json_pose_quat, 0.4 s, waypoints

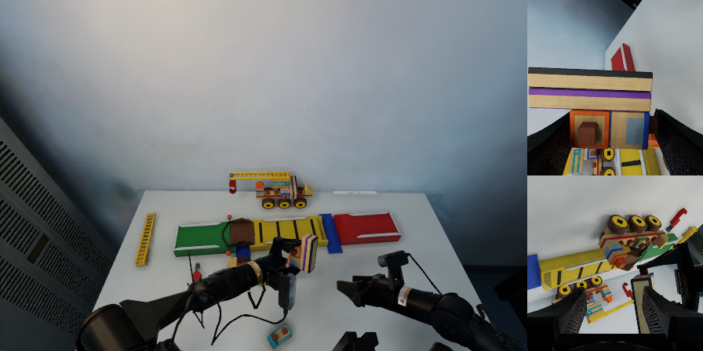R 162 -121 207, 51 61 -61, -39 79 46, 54. L 243 2 192, 51 -79 -34, -52 4 -85, 74. Camera -112 80 872, 70 2 -72, 1 -100 -1
{"right": {"position": [0.162, -0.121, 0.207], "rotation": [0.326, -0.111, 0.890, 0.300], "gripper": 0.054}, "left": {"position": [0.243, 0.002, 0.192], "rotation": [0.038, -0.394, 0.719, -0.571], "gripper": 0.074}}

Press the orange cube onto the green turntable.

{"right": {"position": [0.166, -0.125, 0.212], "rotation": [0.336, -0.111, 0.888, 0.295], "gripper": 0.053}, "left": {"position": [0.289, 0.100, 0.153], "rotation": [0.136, -0.587, 0.695, -0.392], "gripper": 0.034}}
